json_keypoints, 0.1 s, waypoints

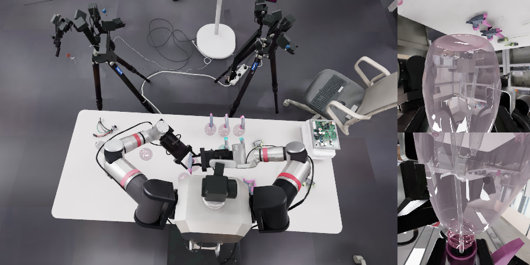R 198 97 342, -13 99 -11, -98 -15 -13, 29. L 207 105 275, -55 -72 -42, 79 -61 1, 69. Camera -6 52 1386, 32 2 -95, 5 -100 0
{"right": {"points": [214.0, -21.4, 354.2, 222.2, 100.5, 344.7, 173.9, 93.2, 338.3]}, "left": {"points": [273.1, 191.7, 325.2, 242.6, 78.0, 274.9, 171.8, 132.4, 274.2]}}

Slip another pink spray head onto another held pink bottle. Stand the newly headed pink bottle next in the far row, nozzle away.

{"right": {"points": [213.2, -19.9, 351.4, 208.0, 99.0, 333.4, 188.6, 95.9, 329.5]}, "left": {"points": [271.9, 192.1, 324.9, 226.5, 90.2, 274.4, 187.3, 119.6, 273.9]}}
